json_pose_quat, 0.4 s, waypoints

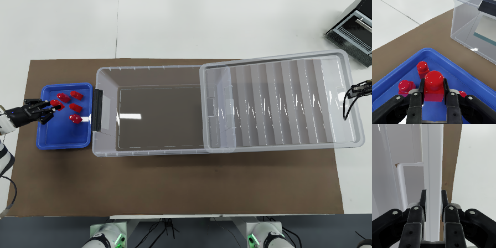R 640 -630 260, 0 -12 -99, 4 -99 12, 21. L 650 593 112, 54 -57 -61, -71 -71 3, 32. Camera 427 10 879, 17 -1 -99, -1 -100 1
{"right": {"position": [0.640, -0.630, 0.260], "rotation": [0.060, 0.998, 0.020, 0.001], "gripper": 0.021}, "left": {"position": [0.650, 0.593, 0.112], "rotation": [0.180, 0.833, -0.338, 0.400], "gripper": 0.032}}

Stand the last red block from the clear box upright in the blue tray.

{"right": {"position": [0.640, -0.630, 0.259], "rotation": [0.053, 0.998, 0.017, 0.001], "gripper": 0.000}, "left": {"position": [0.660, 0.622, 0.057], "rotation": [0.154, 0.823, -0.271, 0.474], "gripper": 0.000}}
